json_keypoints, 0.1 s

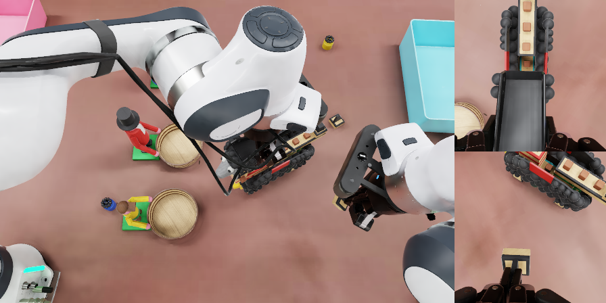R 156 -226 235, 10 17 -98, 89 -45 1, 6. L 260 -37 245, 0 0 -100, -85 -53 0, 50. Camera -4 -1 896, 36 3 -93, 3 -100 -2
{"right": {"points": [144.7, -246.4, 352.8, 144.6, -220.5, 234.9, 168.0, -232.2, 235.2]}, "left": {"points": [260.3, -36.7, 364.6, 230.6, -55.6, 244.7, 290.0, -18.9, 244.5]}}

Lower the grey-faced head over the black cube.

{"right": {"points": [144.6, -246.3, 352.9, 147.2, -221.8, 235.0, 165.2, -230.8, 235.3]}, "left": {"points": [259.6, -34.8, 363.2, 247.4, -42.2, 243.1, 272.1, -27.0, 243.2]}}
